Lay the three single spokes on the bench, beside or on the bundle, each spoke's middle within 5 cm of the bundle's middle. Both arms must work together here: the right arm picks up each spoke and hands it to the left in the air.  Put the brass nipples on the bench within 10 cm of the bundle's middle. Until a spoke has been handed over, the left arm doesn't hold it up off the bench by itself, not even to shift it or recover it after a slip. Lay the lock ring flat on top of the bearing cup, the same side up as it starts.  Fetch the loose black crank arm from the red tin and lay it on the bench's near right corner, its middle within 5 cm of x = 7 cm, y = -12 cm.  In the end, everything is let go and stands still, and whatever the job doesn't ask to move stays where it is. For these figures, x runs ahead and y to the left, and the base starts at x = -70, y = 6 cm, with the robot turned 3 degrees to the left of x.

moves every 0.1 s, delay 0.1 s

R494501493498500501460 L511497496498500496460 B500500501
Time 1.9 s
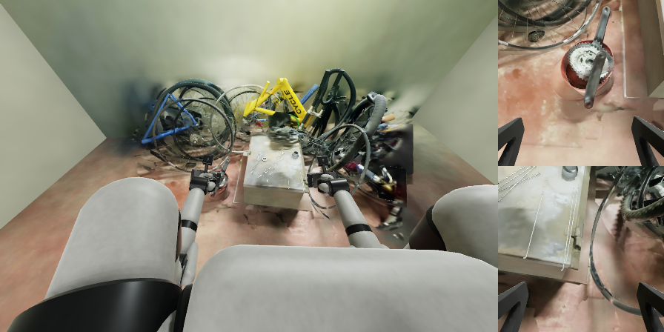C546 R586655384515565574598479499089e572602267 L443656387487566574598522497089e452602270

R489504484494501502460 L521497491495501492460
R483504478492501504460 L531493489493501488460
R480506475491501504470 L536497486491501486469
R483505479493501504486 L533498488493501488485
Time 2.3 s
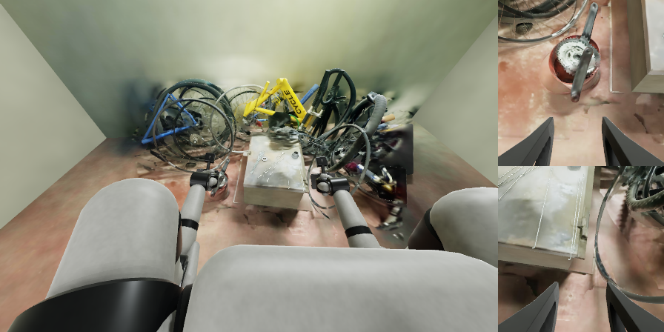C546 R581654378513572569599483499028e570603264 L451652383496573568599510496028e453603269

R483505479493501504500e486508490 L532496488493501488500
R482505477492502504500e484508489 L536496486492501487500
R482505479493502504500 L533495489493501488500e517505500
R484505479493501503500 L532495489493501488500
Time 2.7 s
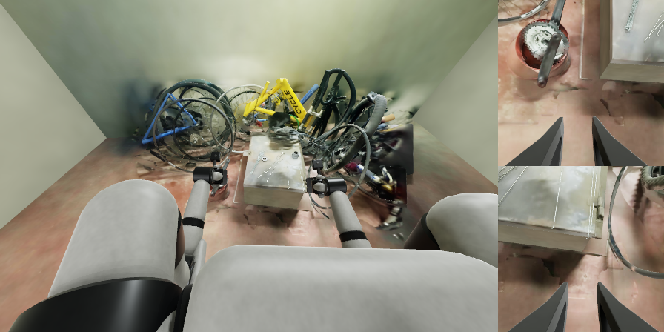C546 R574655372510577563599488499024e566606261 L462650380507579562600496495023e457604269

R482504477492501503500 L533495487492501487500
R481504480493501504500 L530495488494501489500
R482504480493501504500 L532494489494501488500
R483504478493501504500 L532495487493500488500
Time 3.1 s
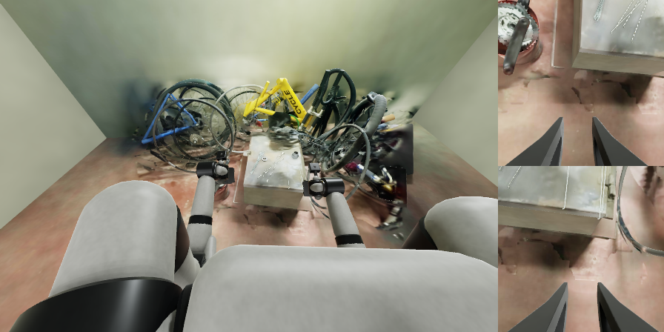C546 R568655364508584554600493497024e562607259 L475647375521582553598479494023e464604271

R482504479493501504500e482505492 L530494489493500489500
R489504487496501502500e485504495 L517497493496500493500
R490503490497500502500 L513499494497500494500
R491502489496500502500 L513498493496500494500
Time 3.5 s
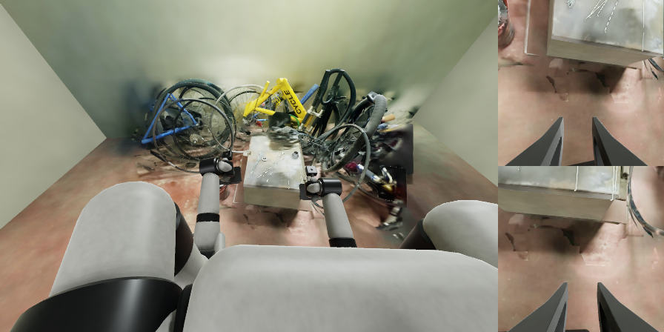C546 R563656359505587550600497496024e558608257 L483645372529583548595469496023e469605272

R491502488496500502500 L517498492496501494500
R492502491497500501500 L513498495497500495500
R495503491497500501500 L510500495497500496500
R495503492497500501500 L509500494497500497500
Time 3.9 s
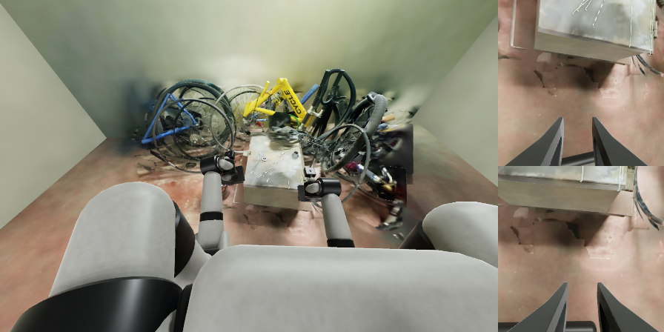C546 R560656356503589546600498496024e556609257 L488643371535582545593463496023e472605272

R495502493e491501497 L508501494497500497500
R494502493498500501500e490501497 L509500495498500496500
R493503492497500502500 L509500495498500496500
R496503493 L506501495498500498500
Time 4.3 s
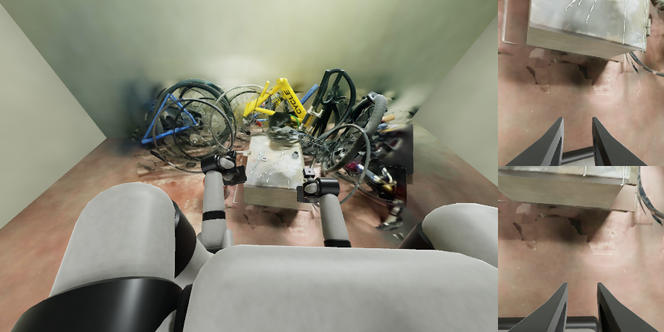C546 R559656354502590544600500496024e554609256 L490642369537582543591460497023e474604273

R498502496 L503502497
R499502497 L501502497
R499503497 L501502497
R499502497 L501503497
R499502497 L501502497
R499502497 L501503497
R499502497 L501503497
R499502497 L501502498
R499502498 L501503497
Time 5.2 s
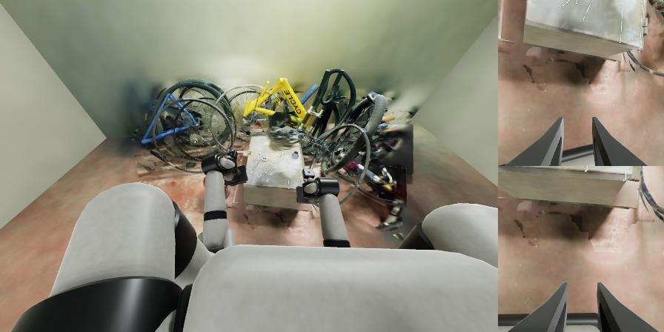C546 R558656354502590543600500496024e553609256 L491642369538582542591459498023e475604273

L501503497
L501503497
L501503497
L501503497
L501502498
hold
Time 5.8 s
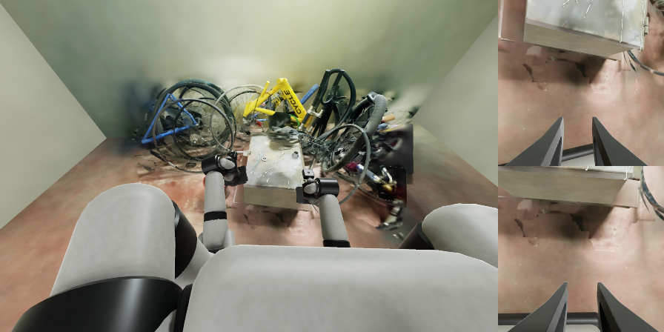C546 R558656353501590543600500496024e553609256 L491643369538582542591459498023e475604273

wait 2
B505500500
B510500499
B515501499
B518501499
B519501499
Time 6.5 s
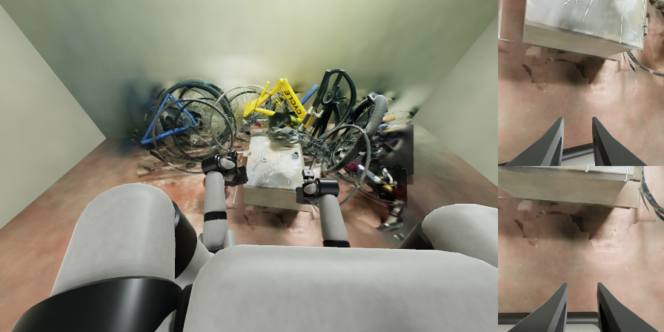C546 R563658348501590543600500496024e559610251 L497644364538582542591459498023e481606268

B519501498
B520501498
B520501498
B520501498
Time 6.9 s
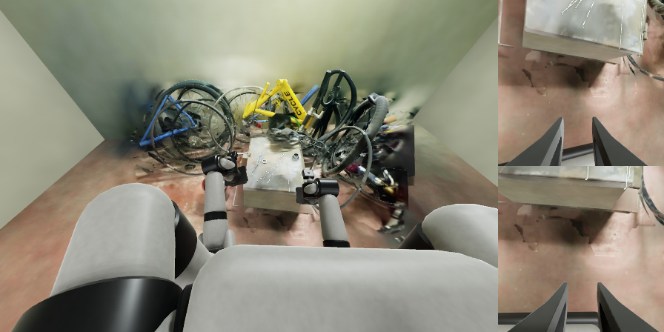C547 R561659349501590543600500496024e556611251 L494645364538582542591459498023e478607268

B520501499
B519501499
B519502498
B519502498
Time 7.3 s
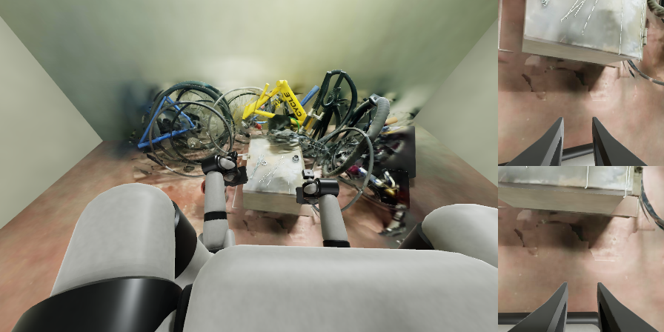C546 R564656351502590543600500495024e558609253 L497642366539582542591459497023e480604271

B519502498
B520501499
B520501499
B520501498
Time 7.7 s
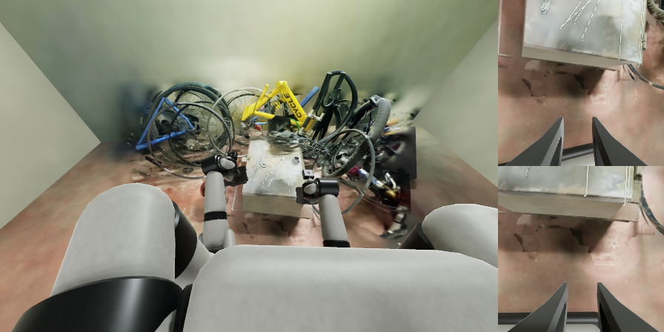C546 R562658349501590543600500496024e557610252 L495644365538582542591459498023e479606269

B520501498
B519501498
B519501498
B519501499
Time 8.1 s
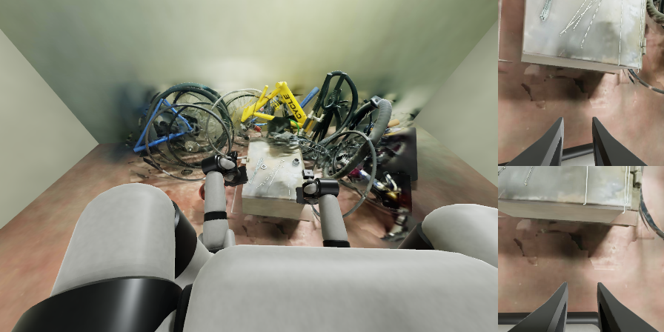C546 R563659350501590543600500496024e558611253 L497645366538582542591459498023e480606270

B519501499
B520501498
B520501498
B520502498
